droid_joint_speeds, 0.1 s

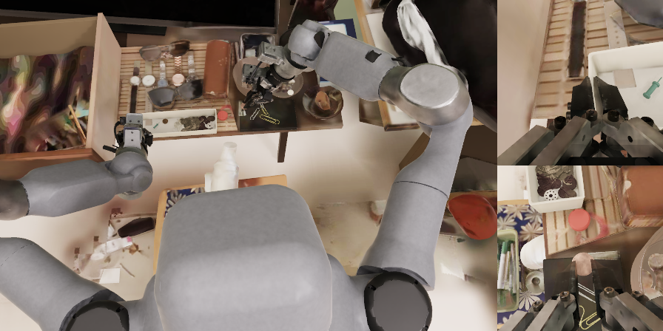R joints -143 -62 86 64 63 -13 -50, 603 -49 71, 3 50 -86, 100 -5 1, 15. L joints 150 42 -80 -105 -100 -6 -53, 598 269 34, 80 11 -60, -3 -97 -22, 5. Camera -47 -5 1139, 40 -3 -92, -10 -99 -1

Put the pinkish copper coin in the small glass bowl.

[0.03, 0.19, -0.07, -0.02, -0.02, 0.03, -0.03, 0.90, 0.00, 0.00, 0.00, 0.00, 0.00, 0.00, 0.00, 0.99]
